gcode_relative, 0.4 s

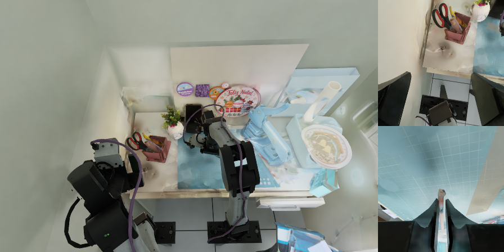R 320 -134 38, -4 -2 -100, 97 -22 -4, 9. L 141 205 352, 82 13 -56, 15 -99 0, 87. Camera -84 -14 985, 51 2 -86, -1 -100 -2

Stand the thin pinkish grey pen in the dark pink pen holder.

T1 G91 G1 X-0.2 Y0.2 Z2.4 A1.0 B-0.1 C0.0 S0.0
